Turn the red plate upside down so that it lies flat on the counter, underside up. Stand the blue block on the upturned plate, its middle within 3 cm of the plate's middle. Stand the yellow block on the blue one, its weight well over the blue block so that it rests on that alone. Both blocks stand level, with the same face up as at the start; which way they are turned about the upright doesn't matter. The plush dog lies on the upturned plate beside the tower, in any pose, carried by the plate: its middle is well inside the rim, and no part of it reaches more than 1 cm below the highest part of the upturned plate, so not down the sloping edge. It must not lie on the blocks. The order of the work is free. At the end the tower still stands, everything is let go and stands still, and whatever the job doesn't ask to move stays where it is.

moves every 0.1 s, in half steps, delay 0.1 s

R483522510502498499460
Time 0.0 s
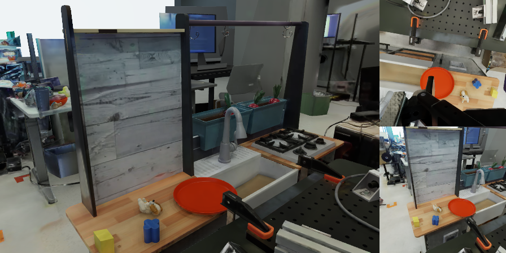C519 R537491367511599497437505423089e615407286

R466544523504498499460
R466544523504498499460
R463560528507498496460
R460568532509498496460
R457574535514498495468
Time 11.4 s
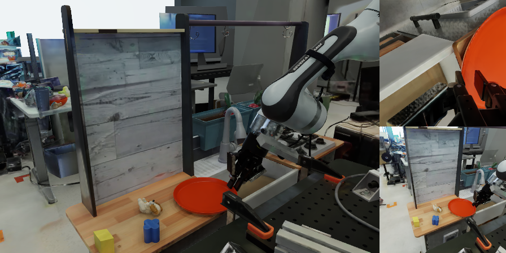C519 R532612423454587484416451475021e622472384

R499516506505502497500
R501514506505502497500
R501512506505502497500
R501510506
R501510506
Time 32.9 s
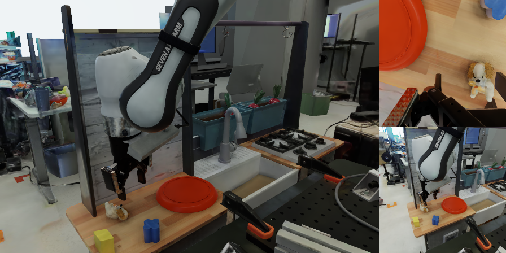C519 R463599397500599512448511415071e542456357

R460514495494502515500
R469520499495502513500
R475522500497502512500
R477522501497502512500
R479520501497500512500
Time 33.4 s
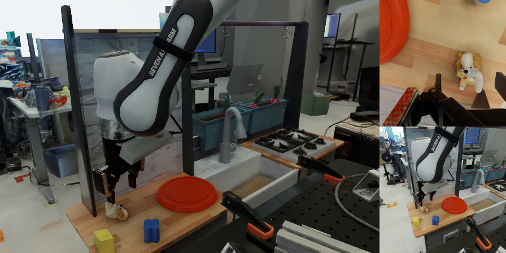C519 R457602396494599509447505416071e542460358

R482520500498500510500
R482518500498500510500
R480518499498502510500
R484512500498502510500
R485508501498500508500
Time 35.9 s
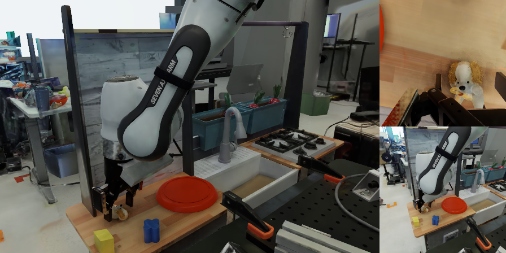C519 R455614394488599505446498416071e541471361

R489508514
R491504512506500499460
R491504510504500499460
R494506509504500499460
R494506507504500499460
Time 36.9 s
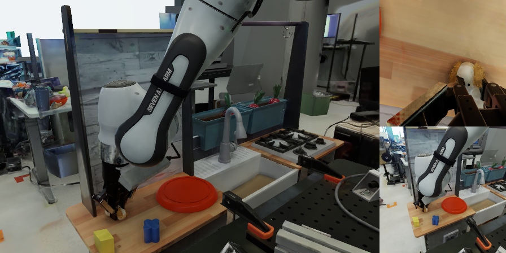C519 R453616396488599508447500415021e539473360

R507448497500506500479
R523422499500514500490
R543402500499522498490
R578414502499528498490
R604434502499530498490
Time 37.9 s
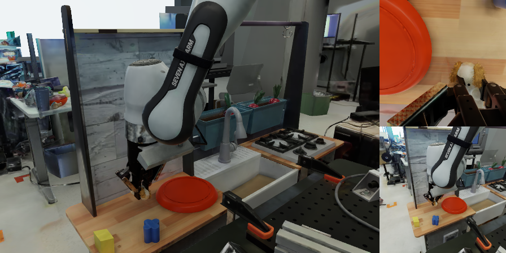C519 R470605404490599512428501431021e545458360

R593478532496520499490
R582480536496514499490
R568488532496510501490
R554494525
R541498518
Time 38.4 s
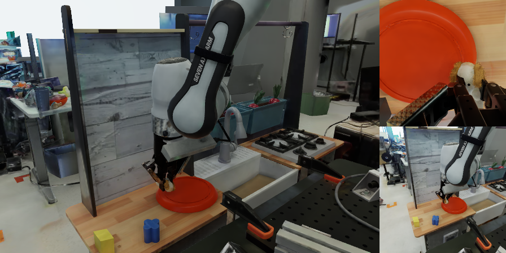C519 R485605414492599512420501440021e550455364

R533500510
R520500501
R512508493498494501490
R507514487498494501490
R505518487498494501490
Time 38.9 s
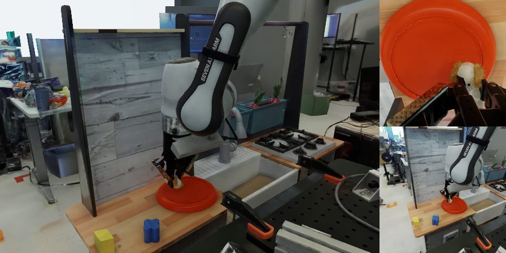C519 R489606418492599512419501441021e552455366

R505520489498494501490
R504520493
R501518494
R499512496
R499508496
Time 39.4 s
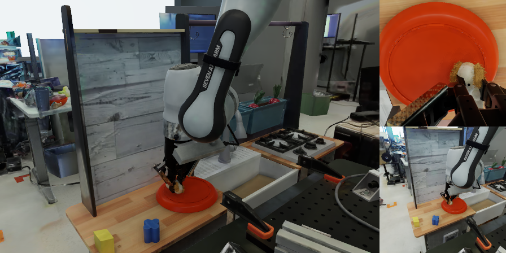C519 R490609417492599512419500441020e552457366

R499502498
hold
R499500496
R499500494
R499500494
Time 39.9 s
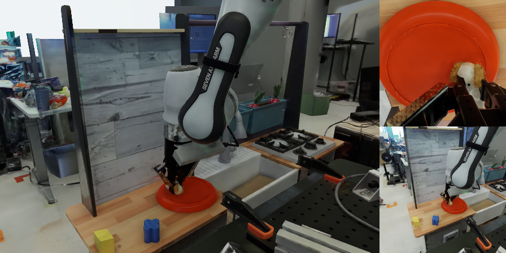C519 R490610417492599512420500441020e552458367

R499500494
R499500494
R499500496
R501498496
hold
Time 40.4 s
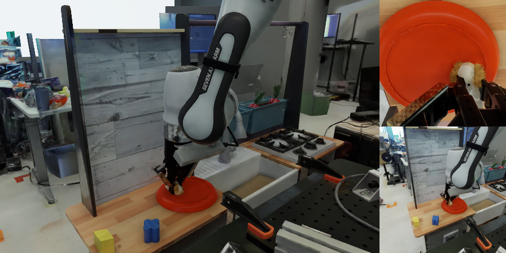C519 R490610417492599512421501439020e552458367

hold
hold
hold
hold
hold
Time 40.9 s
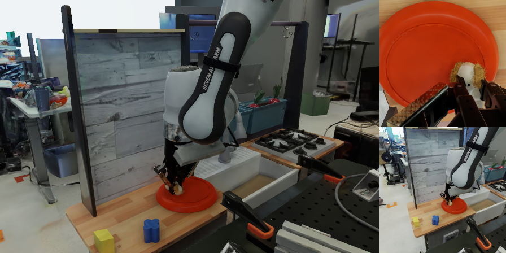C519 R490610416491599511420500439020e552458367

hold
hold
R500498500500500500540
R500498500500500500540
R500498500500500500540
R500500500500500500532
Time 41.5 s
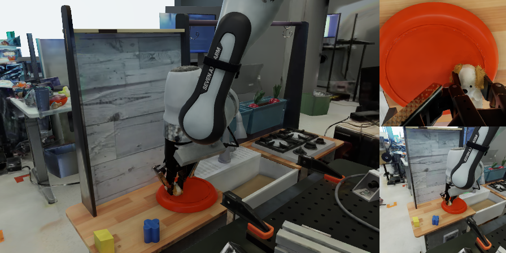C519 R490610416491599511420500439035e552458367

R500500500500500500523
R500500500500500500513
R500474500500504500500
R500450498498508500500
R503422480497518497500
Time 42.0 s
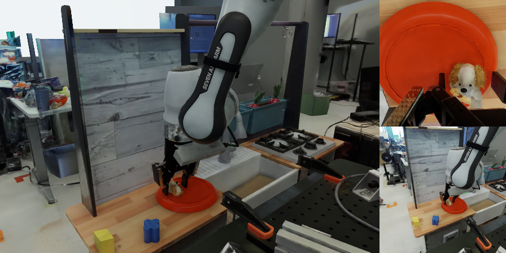C519 R490609416491599511420499439063e553457367

R506404458493530494500
R509422426490538491500
R508444403490540491500
R509468391490540491500
R504486388490542491500
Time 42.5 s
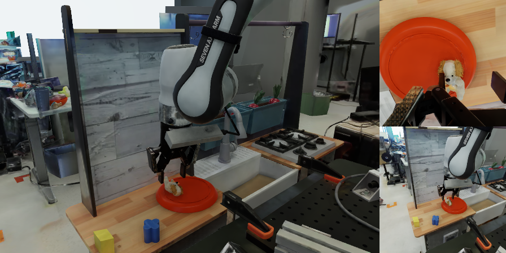C519 R488598408492599508413497451063e554447362

R500494395490544489500
R497496407492544490500
R485496414494542490500
R478496427494538490500
R475496439496534491500
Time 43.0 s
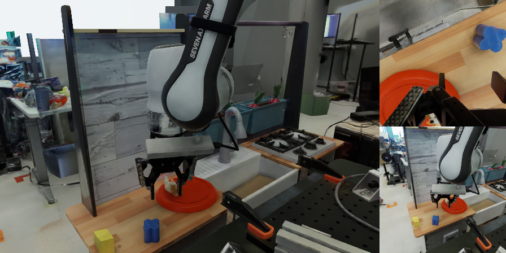C519 R485598389495600503404496472063e549443354

R476496451498530491500
R484496470499524494500
R488504481499520494500
R490510489499516494500
R492514492499516494500
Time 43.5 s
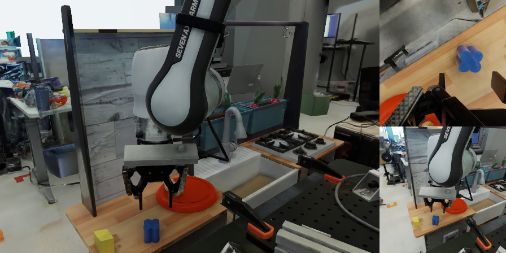C519 R481598380497600500402497483063e545442350

R490518491499514494500
R488522491499514494500
R485526492501512494500
R483526494501512494500
R482526496501512494500
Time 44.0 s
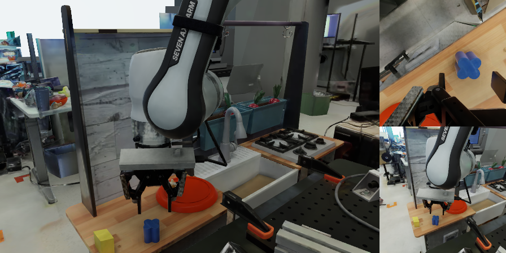C519 R480600377498600499401498486063e544443349

R484522500501512494500
R486516505501510494500
R488514507501510496500
R490512506501508496500
R490510506501508496500
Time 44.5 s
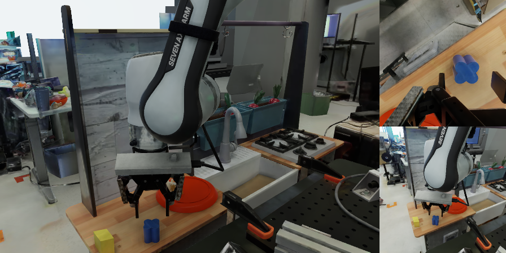C519 R479602376498600499401498488063e542445349

R491510504501508494500
R493510504501506496500
R493508503
R496506501
hold
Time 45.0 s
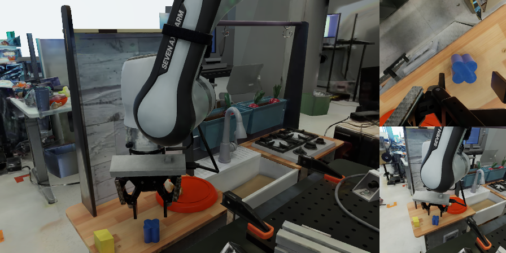C519 R478603377500600500400500491063e541446348

hold
R504498501
R502496499
R502496499
R502496499
R502496499
R502496499
R502496499
R502496499
R500518498
R499542498
R498556500
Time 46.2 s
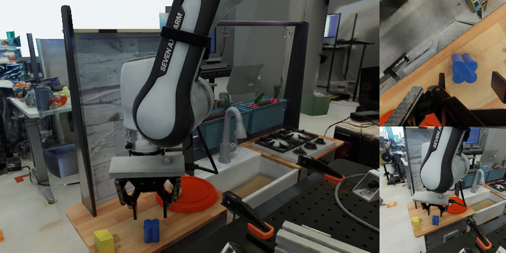C519 R478604377500600500400500491063e540447348

R494566501
R488556506
R486544509
R484528509
R484518509
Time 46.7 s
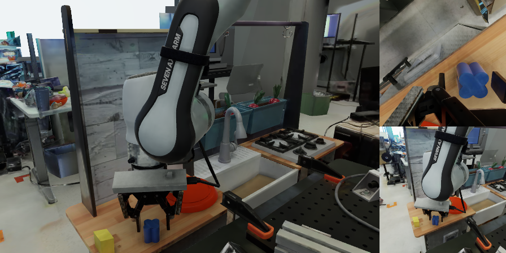C519 R480611376502600498400501491063e538452349

R486512509503500503460
R486512507503500503460
R488512506503500503460
R491512504503500503460
R493510503501500502461
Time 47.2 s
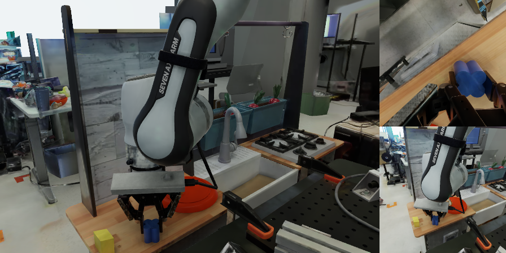C519 R478612377501600499400501491037e538453349

R498510501501500502464
R500482500500502500464
R504454499500502500465
R508416502
R513380505
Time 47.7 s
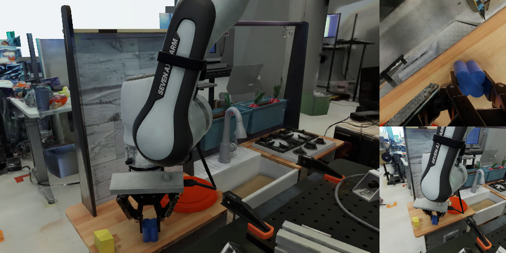C519 R477611378500600500400500491035e538452349

R541352520499504498490
R568338532497506495490
R570374525497504495490
R579404531495506497490
R581430533495510497490
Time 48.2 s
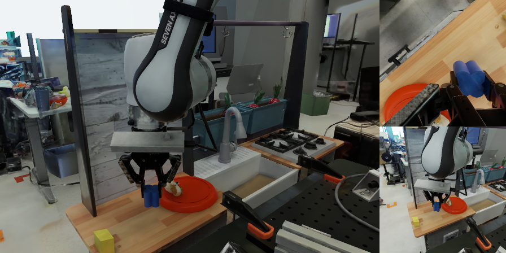C519 R479592385498600503400498497035e545440347

R583444542493512496490
R568454532495508497490
R564462542495510497490
R560470549495514497490
R562474562495516497490
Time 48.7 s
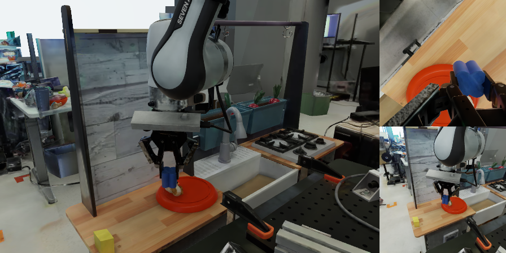C519 R489586395499600502400498508035e552435349

R552476551495512497490
R544486559495512497490
R536498564495514497490
R534510574494516499490
R527512560494512499490
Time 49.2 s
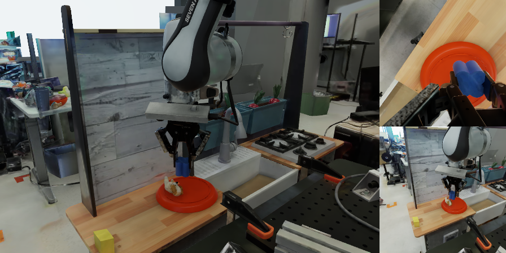C519 R497585408499600502402499520035e554435353

R523528561494512499490
R519540560494514499490
R518550566494516499490
R513540550494512499490
R509546539494512499490
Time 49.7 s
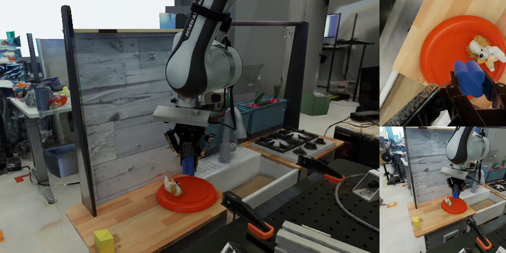C519 R500592420499600502405499531035e554442359

R506546526494510499490
R504544519494510499490
R505540515496510499490
R503526513496508499490
R504520509496506499490
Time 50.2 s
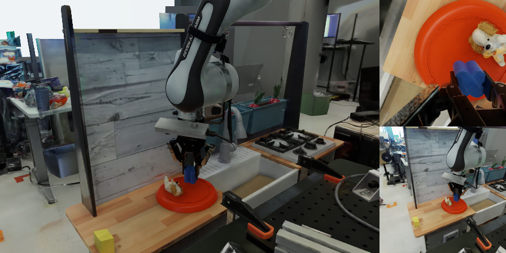C519 R501601424500600501407500537035e552451363

R503516507
R503514505
R503512503
R503512503
R503512503
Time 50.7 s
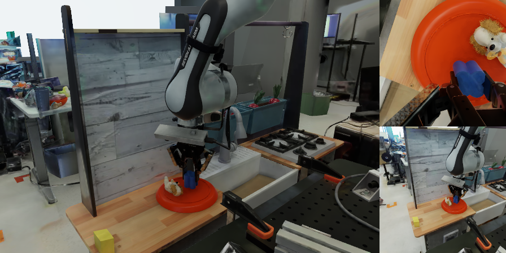C519 R501606425501600501408500538035e551455364

R503510503
R503504503
R503500503
R503500503
R504500501
R504500501
R504500501
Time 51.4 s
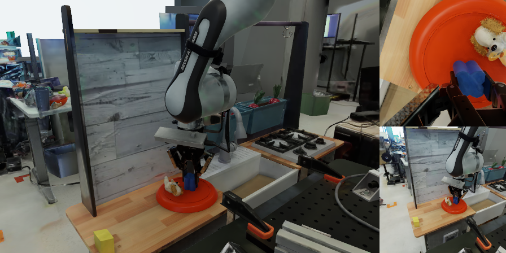C519 R501608425501600501408500538035e550456365

hold
hold
R501500496
R501500496
R501498496
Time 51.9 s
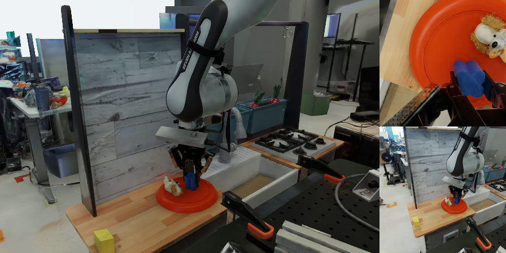C519 R502608426500600500408500539035e551456365

R501498496
R501498496
R501500496500498500521
R501500496500498500521
R501500496500498500521
R500498498500498500513
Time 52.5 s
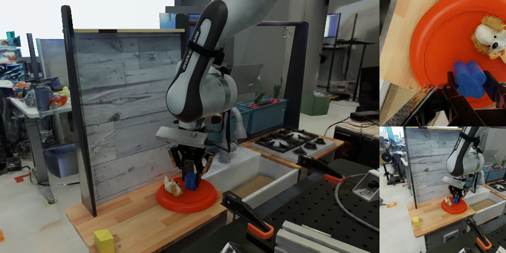C519 R502608426500600500408500539047e551457365

R502496500
R501496502
R501472502
R500448500502496500500
R486424482502484500500
R474408461504472499500
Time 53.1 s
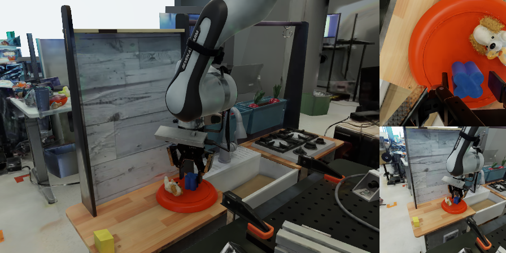C519 R501606426499600500408499538056e551455365

R462422436504464499500
R456442418505462497500
R459464419505466497500
R459480421507464497500
R456486424508460500500
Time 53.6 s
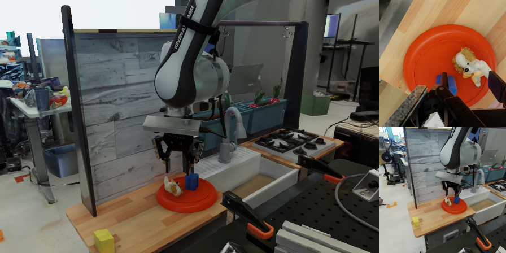C519 R491596416499600501402499519056e550447359

R463488440508466500500
R459490439508464502500
R454488440510460502500
R462488450510466502500
R457490445510464502500
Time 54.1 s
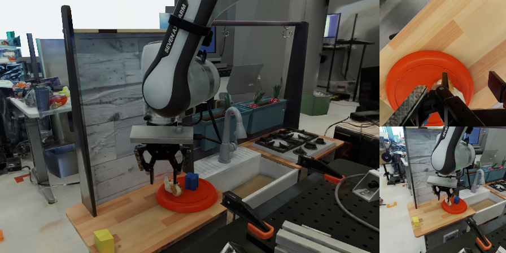C519 R482597403498600504400499496056e546446354

R454490440510462502500
R462490450508466502500
R457492445508464502500
R452492442510462502500
R458494449509466504500
